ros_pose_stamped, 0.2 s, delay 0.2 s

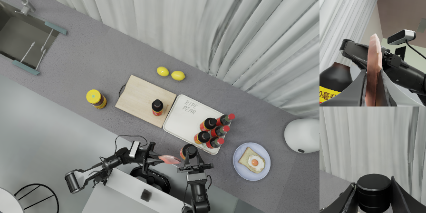R 303 -92 466, 84 54 0, 54 -84 0, 30. L 222 3 415, 31 -77 55, -94 -18 29, 10. Camera 228 19 1418, 19 9 -98, 43 -90 0
right_pose: {position: {x: 0.3027, y: -0.0921, z: 0.4659}, orientation: {x: -0.679, y: -0.198, z: -0.679, w: 0.198}}
right_gripper: {position: 0.0304}
left_pose: {position: {x: 0.2219, y: 0.0028, z: 0.4155}, orientation: {x: 0.434, y: -0.193, z: 0.634, w: 0.611}}
left_gripper: {position: 0.0097}

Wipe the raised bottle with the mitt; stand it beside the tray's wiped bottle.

right_pose: {position: {x: 0.3236, y: -0.0817, z: 0.4386}, orientation: {x: -0.653, y: -0.178, z: -0.695, w: 0.242}}
right_gripper: {position: 0.0000}
left_pose: {position: {x: 0.2512, y: 0.0661, z: 0.4036}, orientation: {x: 0.454, y: -0.070, z: 0.646, w: 0.610}}
left_gripper: {position: 0.0000}
